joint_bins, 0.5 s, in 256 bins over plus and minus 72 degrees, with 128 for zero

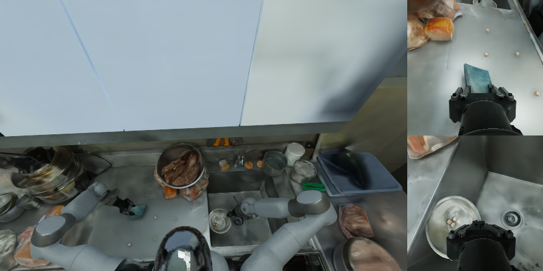R joints 49 36 -130 117 117 -16 11, 358 -219 316, 19 31 -93, 38 -90 -22, 2. L joints 136 22 -61 -75 -51 -16 69, 391 378 377, -13 -57 -81, -99 2 14, 39. Camera -65 -51 1569, 68 -3 -73, -5 -100 -1

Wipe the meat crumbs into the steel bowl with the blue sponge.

128 128 128 128 128 128 128 0 122 124 129 101 130 150 111 62
